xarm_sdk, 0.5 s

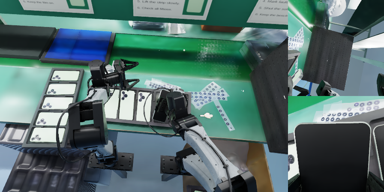R 264 -70 117, 72 22 -66, -6 -93 -37, 70. L 360 78 220, 44 -90 -6, 22 4 97, 97. Camera -126 16 832, 51 2 -86, 7 -100 1
right.set_servo_cartesian([264.4, -69.9, 116.9, -151.0, -40.7, -23.5])
right.set_gripper_position(609)
left.set_servo_cartesian([359.6, 78.4, 219.5, 93.7, 12.4, 26.8])
left.set_gripper_position(837)

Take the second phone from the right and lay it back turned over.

right.set_servo_cartesian([271.3, -76.8, 103.6, -172.9, -42.6, -6.7])
right.set_gripper_position(512)
left.set_servo_cartesian([359.6, 78.4, 219.6, 93.7, 12.3, 26.8])
left.set_gripper_position(846)
